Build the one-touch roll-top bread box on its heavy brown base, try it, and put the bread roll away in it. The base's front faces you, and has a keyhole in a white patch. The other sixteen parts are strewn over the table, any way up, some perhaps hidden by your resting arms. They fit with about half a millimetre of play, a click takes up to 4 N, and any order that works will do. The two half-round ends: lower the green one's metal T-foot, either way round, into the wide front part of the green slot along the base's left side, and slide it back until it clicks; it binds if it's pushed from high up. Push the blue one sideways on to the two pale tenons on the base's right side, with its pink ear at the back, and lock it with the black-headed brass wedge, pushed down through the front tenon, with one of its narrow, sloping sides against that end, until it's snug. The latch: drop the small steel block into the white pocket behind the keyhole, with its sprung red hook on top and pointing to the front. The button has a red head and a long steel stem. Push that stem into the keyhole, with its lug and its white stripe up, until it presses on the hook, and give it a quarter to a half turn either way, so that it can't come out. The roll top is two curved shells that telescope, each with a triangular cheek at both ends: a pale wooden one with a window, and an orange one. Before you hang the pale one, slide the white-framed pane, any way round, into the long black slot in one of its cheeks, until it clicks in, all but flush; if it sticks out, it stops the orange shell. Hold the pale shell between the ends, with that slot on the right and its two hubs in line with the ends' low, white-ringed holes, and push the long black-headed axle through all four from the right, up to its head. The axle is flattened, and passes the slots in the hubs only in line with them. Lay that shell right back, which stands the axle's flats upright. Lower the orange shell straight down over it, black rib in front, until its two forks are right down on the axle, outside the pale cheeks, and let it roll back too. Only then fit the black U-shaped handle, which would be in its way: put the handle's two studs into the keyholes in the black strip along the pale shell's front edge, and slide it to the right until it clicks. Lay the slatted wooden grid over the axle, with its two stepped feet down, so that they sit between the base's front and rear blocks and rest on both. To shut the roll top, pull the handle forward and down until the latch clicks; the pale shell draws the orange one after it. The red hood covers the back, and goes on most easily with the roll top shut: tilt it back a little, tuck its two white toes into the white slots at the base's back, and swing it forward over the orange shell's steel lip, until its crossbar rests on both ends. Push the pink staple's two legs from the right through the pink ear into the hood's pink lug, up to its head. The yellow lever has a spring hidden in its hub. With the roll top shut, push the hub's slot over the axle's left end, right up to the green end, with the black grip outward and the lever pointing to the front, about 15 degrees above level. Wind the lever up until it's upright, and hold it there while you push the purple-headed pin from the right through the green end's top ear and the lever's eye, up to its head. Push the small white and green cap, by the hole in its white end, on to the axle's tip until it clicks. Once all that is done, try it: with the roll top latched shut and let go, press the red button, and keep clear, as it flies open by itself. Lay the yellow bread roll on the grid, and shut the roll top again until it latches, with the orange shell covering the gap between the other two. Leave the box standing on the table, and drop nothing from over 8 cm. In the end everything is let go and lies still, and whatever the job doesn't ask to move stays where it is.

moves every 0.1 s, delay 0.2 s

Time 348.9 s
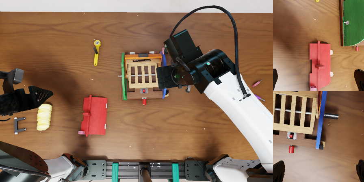C571 R532646312492594533598503517083 L420651297552574544582442500090

R522479483500481511500 L477511496487486499500
R521486480501479513500 L475512495486484498500
R522490478502477515500 L473514494484482498500
R523491477505477518500 L470515494483480498500
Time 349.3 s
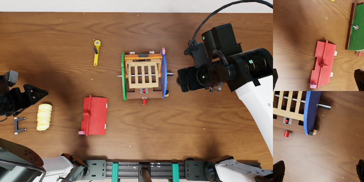C571 R544640307480594527595512529083 L415654296548577541579441519090

R518490481510477520500 L470517493482478498500
R512490484515478520500 L469517491482478498500
R509489487518479520500 L470517490481477498500
R508488490522482519500 L469517490482477498500
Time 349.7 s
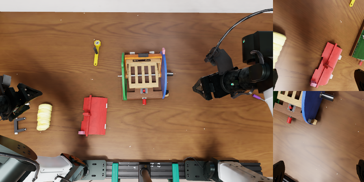C571 R556640301462589524587526542083 L408659295544582537570443542090

R509487493524484518500 L470517489482477499500
R509487495527487516500 L470518488482477499500
R509487497529489514500 L470518487482476499500
R509492498530492512500 L470518487482476499500
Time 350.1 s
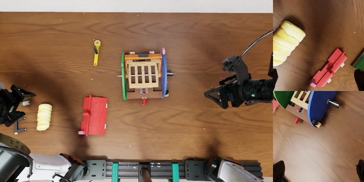C571 R562641299446579530578533554083 L401663293540586533558449563090

R511495500531494510500 L471518486482476499500
R505493501524495507500 L471518486482476500500
R499489501517496504500 L471519485482476500500
R496488502512497502500 L471519484482475501500
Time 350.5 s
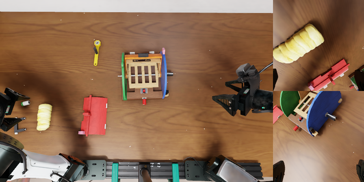C571 R568643297435561545571528565083 L394669290536590526538461584090

R497490501508499502500 L472519483482475501500
R498491500506499502500 L473519482483475501500
R498491500505500501500 L472520482483475502500
R498493500504500501500 L473521481483475502500
